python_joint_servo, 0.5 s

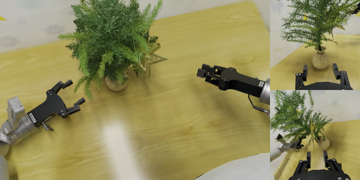R joints -20 10 23 -119 29 53 53, 377 -178 220, 65 73 -22, 49 -62 -61, 29. L joints -25 26 27 -35 -43 -34 -80, 460 158 88, 36 -93 3, -93 -36 1, 60. Camera 122 69 897, 35 -9 -93, -26 -97 0
right.servo_j([-0.346, 0.172, 0.408, -2.078, 0.503, 0.925, 0.922])
right.gripper.move(0.029)
left.servo_j([-0.429, 0.448, 0.465, -0.611, -0.752, -0.594, -1.390])
left.gripper.move(0.060)

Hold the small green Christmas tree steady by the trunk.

right.servo_j([-0.344, 0.173, 0.406, -2.080, 0.503, 0.926, 0.919])
right.gripper.move(0.028)
left.servo_j([-0.494, 0.479, 0.671, -0.553, -0.890, -0.649, -1.380])
left.gripper.move(0.059)
